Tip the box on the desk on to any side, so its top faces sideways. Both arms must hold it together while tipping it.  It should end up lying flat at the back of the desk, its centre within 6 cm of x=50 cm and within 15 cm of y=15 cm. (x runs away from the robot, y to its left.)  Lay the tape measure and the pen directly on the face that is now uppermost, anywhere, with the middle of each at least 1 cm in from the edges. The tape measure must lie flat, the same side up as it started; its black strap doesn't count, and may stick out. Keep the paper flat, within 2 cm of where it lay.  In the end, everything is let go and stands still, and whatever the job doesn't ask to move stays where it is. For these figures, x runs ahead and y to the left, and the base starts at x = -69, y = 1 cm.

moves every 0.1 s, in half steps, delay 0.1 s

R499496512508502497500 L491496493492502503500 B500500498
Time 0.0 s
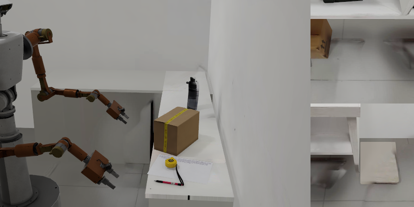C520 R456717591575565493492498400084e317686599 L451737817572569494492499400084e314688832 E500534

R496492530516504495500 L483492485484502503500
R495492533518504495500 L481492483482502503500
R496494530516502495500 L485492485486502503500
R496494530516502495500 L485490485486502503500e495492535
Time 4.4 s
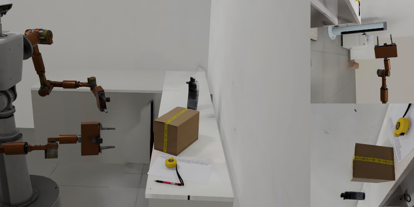C520 R451682636598506521497599485084e296689611 L419698788542511410496401486084e305683853 E500534

R496478506522504494500 L496474496480502506500
R497474508523506492500e501500468 L496472496478502506500
R497484508514504495500 L498482496486502503500
R496494504 L500494498
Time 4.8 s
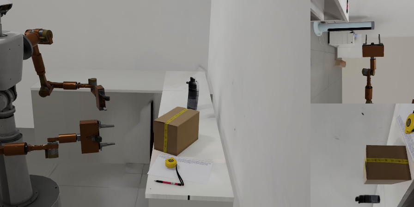C520 R450679637598500518500600499084e296689608 L419693787540500408499400499084e306684851 E500534

R496498502
hold
R498500504
R498500504
R496498502
R496498502
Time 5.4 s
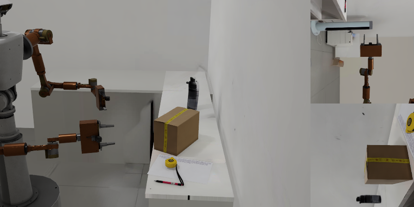C520 R450679637598500518501600498084e297689606 L419693787540500408499400500084e307684851 E500534

R496500504
R498500502
R498498502
R496498504
R496498502
hold
B505501500
R498498504 B510502500
R498498504 B514504500
B517505500
B518506500
B518506500
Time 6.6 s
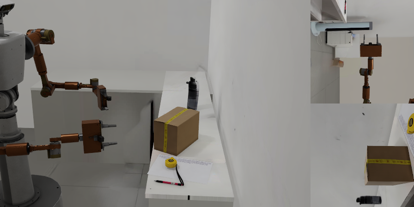C520 R454679637598500518500600499084e300689607 L422693788540500408499400500084e310684851 E500534

B518506500
B518506500
B518506499
B518506499
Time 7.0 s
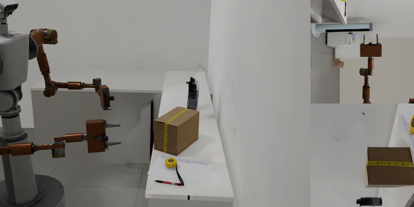C520 R459679639598500518500600499084e306689608 L428693789540500408499400500084e315684852 E500534

B518506500
B518506500
B518506500
B518506499
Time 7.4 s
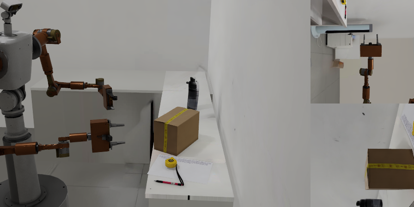C520 R464679639598500518500600499084e310689609 L432693789540500408499400500084e320684853 E500534

B518506499
B519506500
B519506500
B519506499
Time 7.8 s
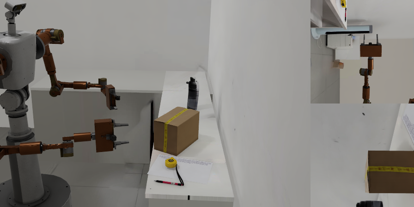C520 R469679640598500518500600499084e315689610 L437693790540500408499400500084e325684854 E500534

B518506499
B518506499
B518506500
B518506500
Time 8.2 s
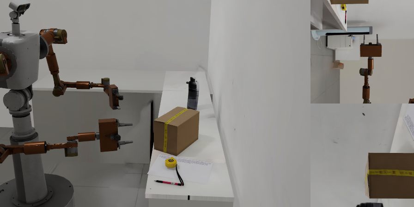C520 R473679641598500518500600499084e319689611 L442693791540500408499400500084e330684855 E500534

B518506500
B518506499
B518506499
B518506500
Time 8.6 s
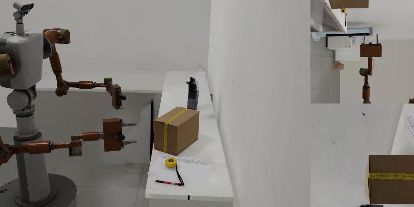C520 R478679642598500518500600499084e324689612 L447693792540500408499400500084e335684856 E500534

B518506500
B518506500
B518506499
B518506499
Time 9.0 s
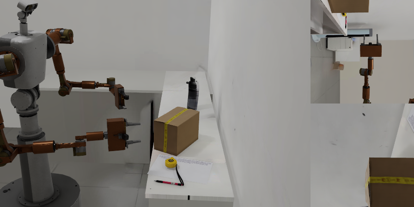C520 R483679643598500518500600499084e329689613 L452693793540500408499400500084e340684857 E500534

B518506500
B518506500
B518506499
B518506499
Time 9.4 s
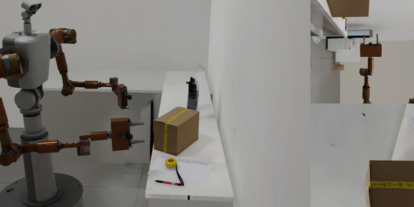C520 R488679643598500518500600499084e334689614 L457693794540500408499400500084e345684857 E500534

B518506500
B519506500
B519506499
B519506499
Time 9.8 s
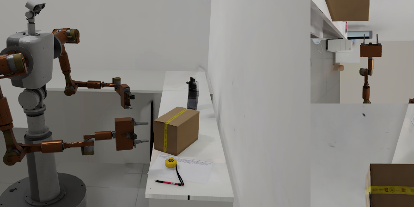C520 R493679644598500518500600499084e339689614 L462693794539500408499400500084e350684858 E500534

B518506500
B518506500
B518506500
B518506500
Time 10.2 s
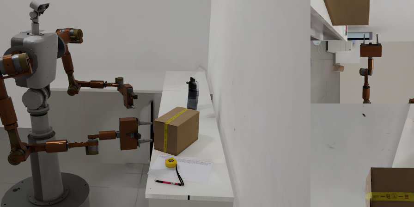C520 R498679645598500518500600499084e344689615 L467693795539500408499400500084e355684859 E500534

B518506499
B518506499
B518506499
B518506500
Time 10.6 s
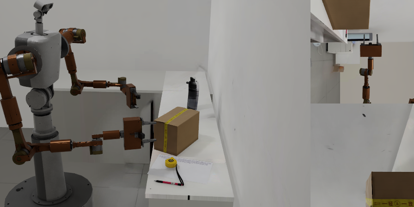C520 R503679646598500518500600499084e349689616 L472693796539500408499400500084e360684860 E500534

B518506500
B518506499
B518506499
B518506500
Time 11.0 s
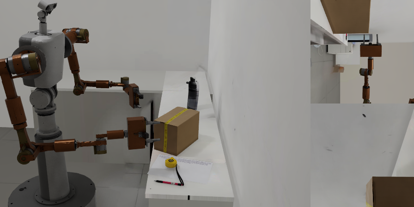C520 R507679647598500518500600499084e353689617 L477693797539500408499400500084e365684861 E500534

B518506500
B518506499
B518506499
B518506500
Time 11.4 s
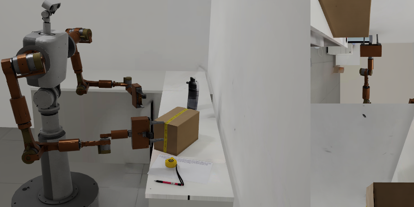C520 R512679647598500518500600499084e358689618 L482693798539500408499400500084e370684862 E500534

B518506500
B519506499
B519506499
B519506500
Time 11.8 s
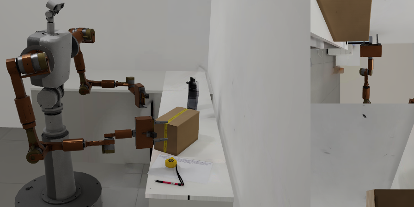C520 R517679648598500518500600499084e363689619 L487693798539500408499400500084e375684863 E500534

B518506500
B518506499
B518506499
B518506500
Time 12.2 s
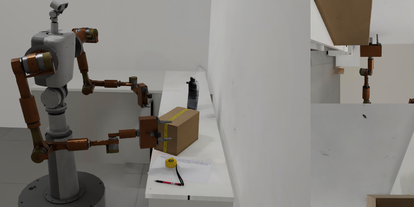C520 R522679649598500518500600499084e368689620 L492693799539500408499400500084e380684864 E500534

B518506500
B518506499
B518506499
B518506500
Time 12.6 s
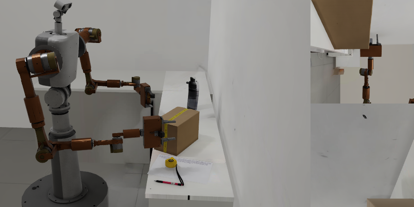C520 R527679650598500517500600499084e373689621 L497693800539500408499400500084e385684864 E500534

B518506500
B518506499
B518506499
B518506500
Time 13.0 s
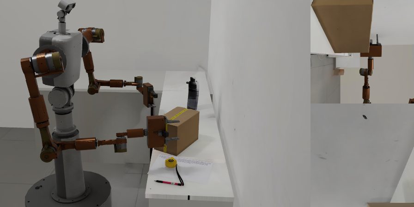C520 R532679650598500517500600499084e377689621 L502693801539500408499400500084e390684865 E500534

B518506500
B518506500
B518506499
B518506499
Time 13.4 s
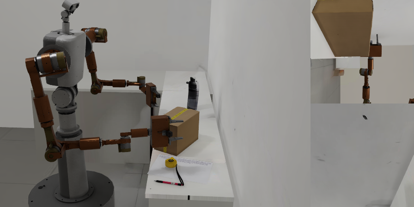C520 R536679651598500517500600499084e382689622 L506693802539500408499400500084e395684866 E500534

B518506499
B518506500
B518506500
B519506499
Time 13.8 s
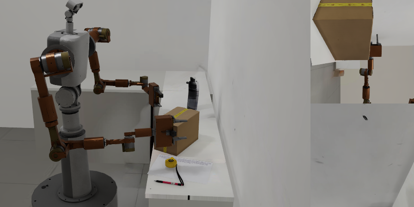C520 R541679652598500517500600499084e387689623 L511693802539500408499400500084e400684867 E500534

B519506499
B519506500
B518506500
B518506499
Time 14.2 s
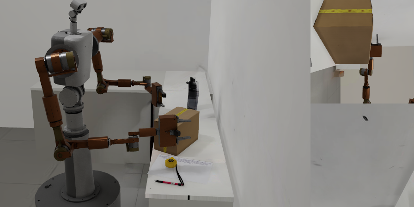C520 R546679653599500517500600499084e392689624 L516693803539500408499400500084e405684868 E500534

B518506499
B518506499
B518506500
B518506500
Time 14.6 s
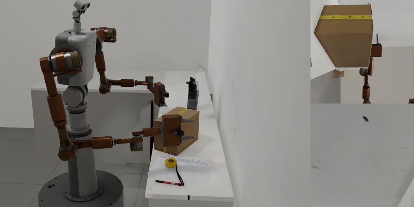C520 R551679654599500517500600499084e397689625 L521693804539500408499400500084e410684869 E500534

B518506500
B518506499
B518506499
B518506500
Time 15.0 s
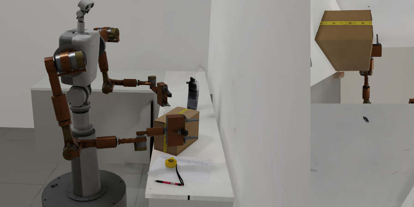C520 R556679654599500517500600499084e402689626 L526693805539500408499400500084e415684870 E500534

B518506500
B518506499
B518506499
B518506500
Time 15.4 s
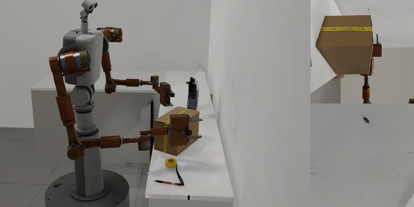C520 R561679655599500517500600499084e406689627 L531693806539500408499400500084e420684870 E500534

B518506500
B518506499
B518506499
B519506499
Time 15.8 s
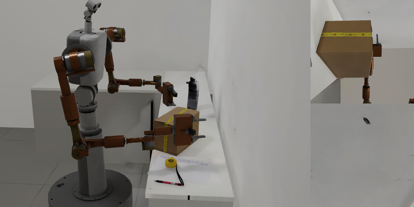C520 R566679656599500517500600499084e411689628 L536693806539500408499400500084e424684871 E500534

B519506500
B514505500
B509504500
hold
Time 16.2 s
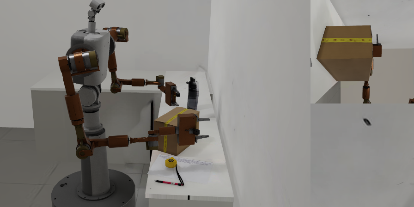C520 R570679657599500517500600499084e415689628 L541693807539500408499400500084e429684872 E500534

hold
hold
hold
E450581
E450581
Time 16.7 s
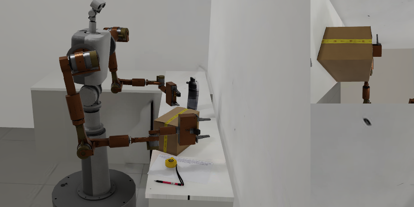C520 R570679657599500517500600499084e416689628 L541693807539500408499400500084e429684872 E498538

E482534
hold
hold
hold
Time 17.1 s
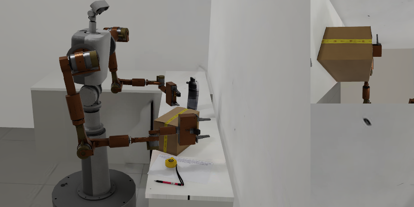C520 R570679657599500517500600499084e416689628 L541693807538500407499400500084e433685869 E490550

L502510479500506500500e515504488
L505532428500518500500e550514455
L506548370500532500500e584522421
L500546338501540502500e602516402
L491526345498540501500e597508405
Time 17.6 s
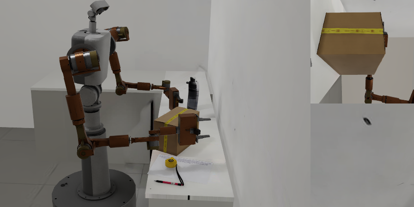C520 R570679657599500517500600499084e416689628 L541702784519501402500400499084e443687860 E490550

L491510397498528499500e566500437
L499498457499512498500e528498474
L502498491
hold
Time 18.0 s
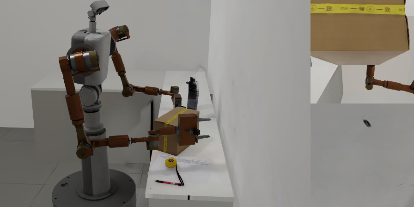C520 R570679656599500517500600499084e416689628 L540703769505499400500400501084e457687848 E490550

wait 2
L516502483500504500500e527496486
L547504444500516500500e589484455
L563494414499524498500e632466430
L550482426499520498500e609466444
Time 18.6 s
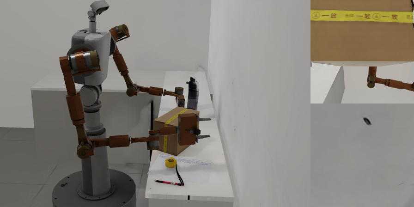C520 R570679657599500517500600499084e416689628 L548705761496501400500400499084e465685844 E490550

L522486465499510498500e549482474
L506494492
hold
hold
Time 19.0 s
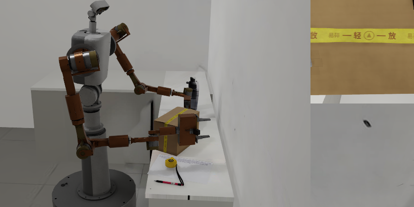C520 R570679656599499516501600499084e413689625 L551702754491500400499400500084e476682837 E490550

hold
R489508497e490500488
R461526486494500502500e468496445
R427544483492498502500e445488399
R404552483487494499500e433476377
R403552487492492500500e440470380
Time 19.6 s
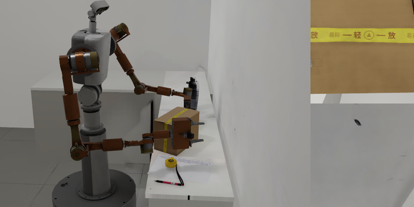C520 R557687654598501518500600495084e407687614 L551702755491500400499400500084e476682837 E490550

R431536490494494500500e460474422
R472516495e483488469
R496502499
hold
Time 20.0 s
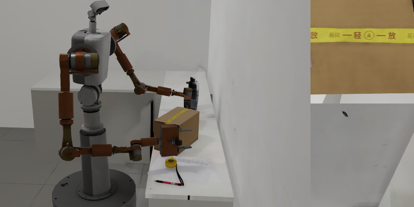C520 R547692653598502521500600492084e399683601 L551702755491500400499400500084e476682837 E490550

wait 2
R476510517500498500500e484496496
R412536556500490500500e451484480
R338558599501478502500e419470462
R292556617504472501500e407458455
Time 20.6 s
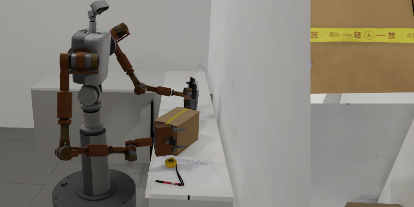C520 R530698665596501529501600493084e392680598 L551702755491500400499400500084e476682837 E490550

R289538607511472501500e414456457
R351518570509480502500e443466472
R441508526502492501500e476486490
R490500503
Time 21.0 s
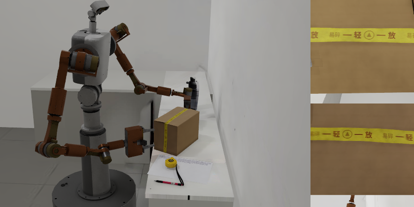C520 R498704681590501543500600498084e379674592 L551702755491500400499400500084e476682837 E490550

hold
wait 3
R512502505 L499502490
R524502510 L499502480
R523502508 L499502480
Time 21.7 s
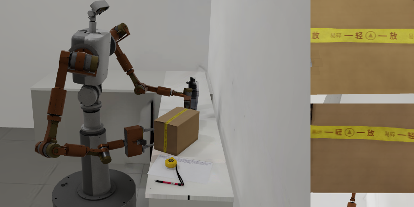C520 R500703681590500543501600499084e379675592 L551703754492500400499400500084e476682837 E490550

R521502509 L499502480
R524502510 L500502477
R525502510500498500500 L500502477500498500500
R519502507 L500502484e500500506
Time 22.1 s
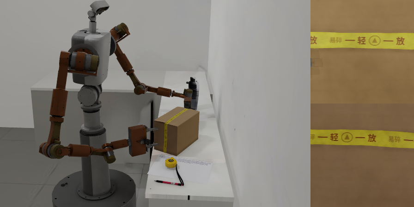C520 R505703683590500543501600499084e383677594 L551703749492500400499400500084e477682835 E490550

R518502505 L498502484e503498510
R521502507 L499502482
R519500509 L499504482
R517500508 L500502484
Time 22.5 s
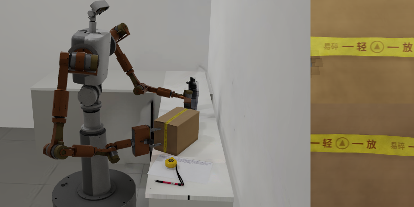C520 R509704685590500543501600499084e386679595 L551704746493500400499400500084e477681834 E490550

R510502506 L499500490
R508502506 L499500490
R510500508 L497500488e499500511
R508498506 L495500491e500500515
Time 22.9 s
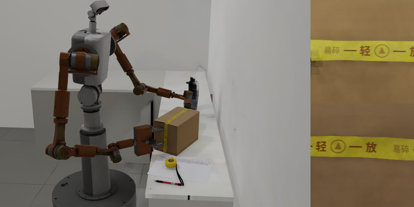C520 R511704686590500543501600499084e388680597 L550704742492500400499400500084e477681834 E490550

R504500507 L493502498
R501500510 L491500496
R499500511 L489500497
R499500511 L489500499
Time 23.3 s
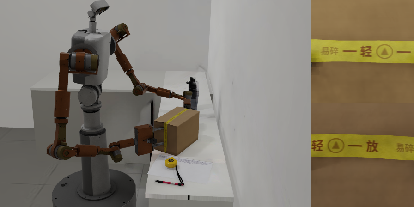C520 R512704687590500543501600499084e388681598 L549704742493500400499400500084e476681835 E490550

R500500506 L493500498
Le499500513
Le501500512
R498492501 L498494501
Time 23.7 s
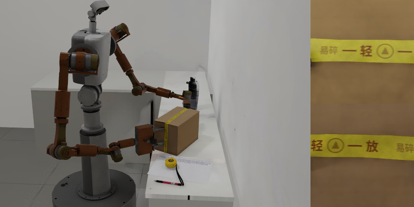C520 R512704687591500542501600500084e388681599 L549704742493501400499400499084e476682836 E490550

R499484502 L498484499
R501484502 L496482499
R500482500 L498482499
R498490501 L498490499
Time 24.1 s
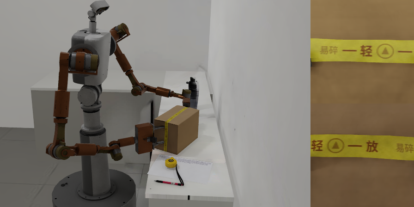C520 R512701687591500542500600500084e387680600 L549701742493501400500400499084e475682838 E490550

L498498499e499500513
Le501500512
hold
hold
